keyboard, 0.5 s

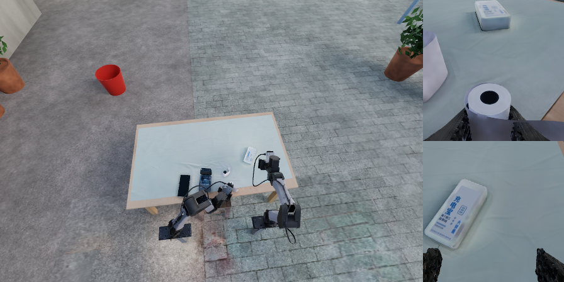R 374 1229 614, -2 62 78, 100 0 2, 75. L 137 1355 477, 54 28 79, 82 2 -57, 26. Camera 1910, 0 85 53, 100 0 0

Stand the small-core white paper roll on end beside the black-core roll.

L> x5
